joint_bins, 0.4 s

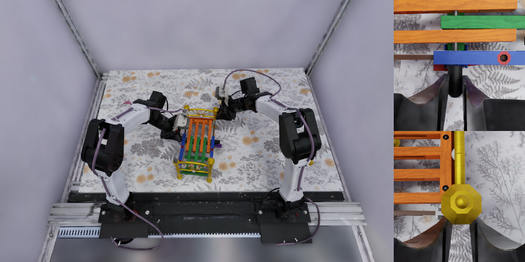R joints 16 114 79 -21 -52 -51, 407 -66 94, 12 86 -50, 99 -12 2, 19. L joints -19 105 70 -45 43 74, 310 108 66, -8 -70 -71, -99 13 -1, 15. Camera -180 10 949, 51 2 -86, 0 -100 -2

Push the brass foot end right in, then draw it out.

127 129 129 126 128 127 57 128 128 128 128 128 128 0
